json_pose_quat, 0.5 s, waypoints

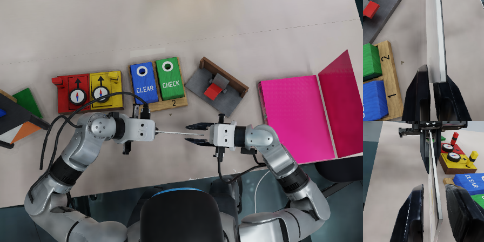R 231 -34 126, 21 94 -25, 97 -17 17, 22. L 251 48 91, 2 -71 -70, -97 16 -19, 3. Camera 81 0 921, 22 -2 -97, -10 -100 0
{"right": {"position": [0.231, -0.034, 0.126], "rotation": [0.338, -0.572, -0.547, -0.509], "gripper": 0.022}, "left": {"position": [0.251, 0.048, 0.091], "rotation": [0.230, 0.569, -0.727, 0.309], "gripper": 0.003}}

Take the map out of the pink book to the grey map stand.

{"right": {"position": [0.230, -0.033, 0.128], "rotation": [0.338, -0.569, -0.549, -0.510], "gripper": 0.020}, "left": {"gripper": 0.000}}
